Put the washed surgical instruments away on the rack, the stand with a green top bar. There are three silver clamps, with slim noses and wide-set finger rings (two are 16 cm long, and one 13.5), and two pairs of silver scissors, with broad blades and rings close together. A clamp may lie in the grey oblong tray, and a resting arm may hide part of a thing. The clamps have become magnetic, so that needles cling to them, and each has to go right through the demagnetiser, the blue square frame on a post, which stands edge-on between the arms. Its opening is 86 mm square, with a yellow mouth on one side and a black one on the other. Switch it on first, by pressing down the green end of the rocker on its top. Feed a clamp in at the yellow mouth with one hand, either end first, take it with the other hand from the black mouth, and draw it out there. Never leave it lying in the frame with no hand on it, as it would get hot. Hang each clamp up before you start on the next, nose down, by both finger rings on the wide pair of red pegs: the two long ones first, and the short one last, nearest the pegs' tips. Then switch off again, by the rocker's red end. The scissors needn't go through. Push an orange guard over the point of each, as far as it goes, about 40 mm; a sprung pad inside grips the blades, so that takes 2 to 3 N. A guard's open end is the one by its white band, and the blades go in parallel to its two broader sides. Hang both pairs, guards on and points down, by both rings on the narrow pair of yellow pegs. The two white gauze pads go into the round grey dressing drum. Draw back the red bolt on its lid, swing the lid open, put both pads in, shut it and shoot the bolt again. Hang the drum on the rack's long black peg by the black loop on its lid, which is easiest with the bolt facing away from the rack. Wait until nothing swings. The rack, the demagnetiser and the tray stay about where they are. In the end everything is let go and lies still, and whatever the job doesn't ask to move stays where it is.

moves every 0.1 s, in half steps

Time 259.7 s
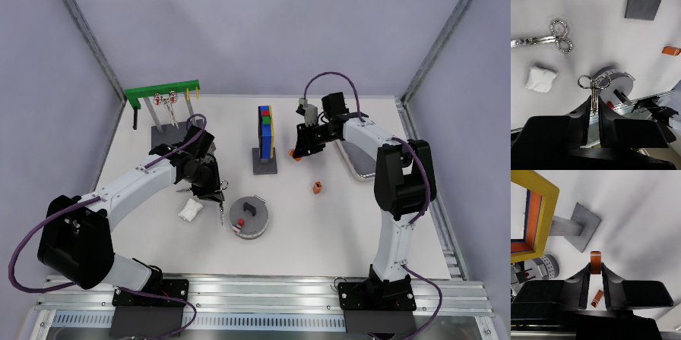C559 R537696390437573526571542557021 L478688344532592524594466507011

R451354362460502578490 L547380579543472410490
R444356371461500581490 L540376580547472411490
R441352384465500582490 L537364583552472410490
R440342401473502584490 L531356585558470408490
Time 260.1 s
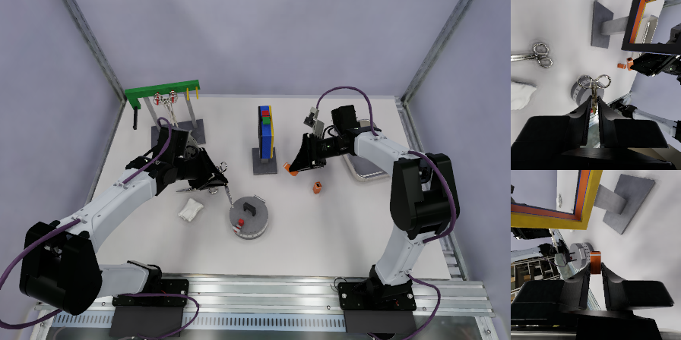C559 R530684367415551511551578536021 L481676354557567547571430514011

R439334413477502583490 L524350587562468409490
R438342408476502580490 L523350575563472407490
R436352401473500577490 L524346563563478405490
R434382395473496569490 L515368552556476408490
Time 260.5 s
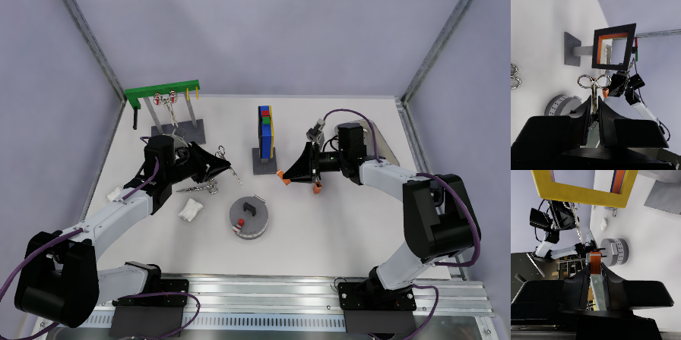C559 R523674354403524510525596515021 L484667362566535567539408509011

R436406393470494562490 L504388545549472412490
R439426419477492547490 L500434544537470425490
R443438445483492539490 L499470541526470437490
R453442477495492528490 L511468522523478453490
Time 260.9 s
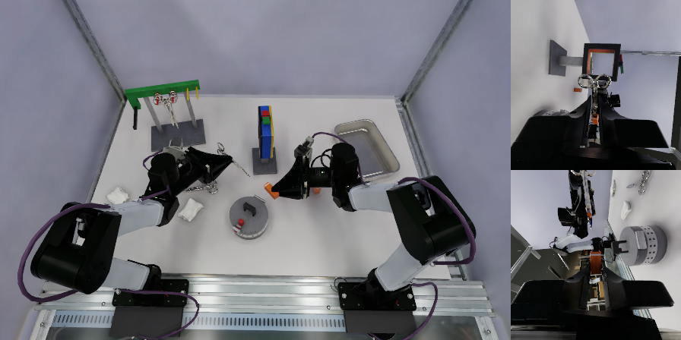C559 R514671342400509503508600497021 L485671368562516577512401510011

R468446510505498520490 L524450496524488465490
R485444517513502514490 L530424481528496473490
R490442514517504513490 L529424477529500479490
R492450508518504509490 L514436485523500484490
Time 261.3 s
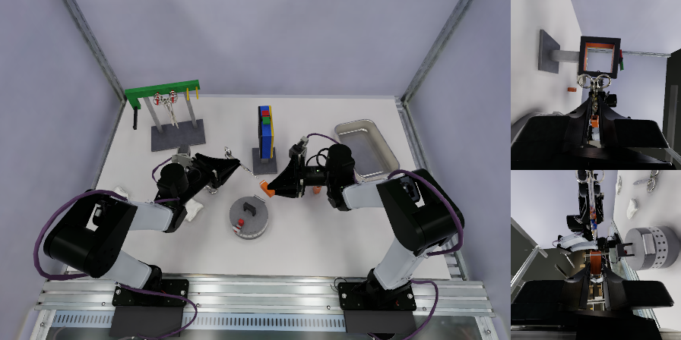C559 R512670343400505502505600493021 L491671365563508577504400507011

R495456505516504509490 L502444494520498487490
R495460503516502509490 L494448500518496488490
R495460503516502509490 L494450500518496488490
R495462503517502507490 L494450500517496490490
